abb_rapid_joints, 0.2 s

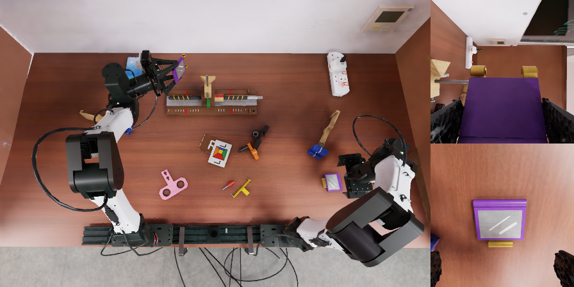R joints -46 91 57 -56 -1 40, 185 -436 81, 2 1 -100, -100 -7 -2, 88. L joints 4 115 70 43 68 -89, 497 131 249, 45 -89 -1, 2 0 100, 64. Camera 38 5 903, 31 0 -95, 0 -100 0
T_ROB_R: MoveAbsJ [-45.9,91.1,57.4,-56.0,-1.1,39.8], vmax, fine, tool0;
T_ROB_R: g_MoveTo 87.8;
T_ROB_L: MoveAbsJ [3.8,115.3,70.4,43.2,67.9,-89.3], vmax, fine, tool0;
T_ROB_L: g_MoveTo 63.7;

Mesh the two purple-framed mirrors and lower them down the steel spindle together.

T_ROB_R: MoveAbsJ [-44.3,93.6,52.8,-49.5,-1.2,39.9], vmax, fine, tool0;
T_ROB_R: g_MoveTo 87.9;
T_ROB_L: g_MoveTo 23.2;
